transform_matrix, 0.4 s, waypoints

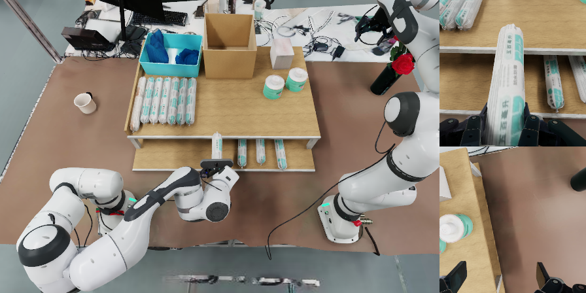R 601 -570 495, 6 4 -100, -19 -98 -5, 88. L 133 55 226, 72 3 -69, 4 -100 0, 41. Camera -279 26 1223, 45 2 -89, 2 -100 -1
right matrix: 0.980 -0.189 0.057 0.601 -0.192 -0.981 0.041 -0.570 0.048 -0.051 -0.998 0.495; gripper: 0.088
left matrix: 0.695 0.036 0.718 0.133 0.022 -0.999 0.029 0.055 0.719 -0.005 -0.695 0.226; gripper: 0.041

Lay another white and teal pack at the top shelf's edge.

right matrix: 0.983 -0.171 0.064 0.583 -0.173 -0.985 0.027 -0.553 0.058 -0.038 -0.998 0.490; gripper: 0.070
left matrix: 0.692 0.038 0.720 0.157 0.023 -0.999 0.030 0.061 0.721 -0.004 -0.693 0.226; gripper: 0.000
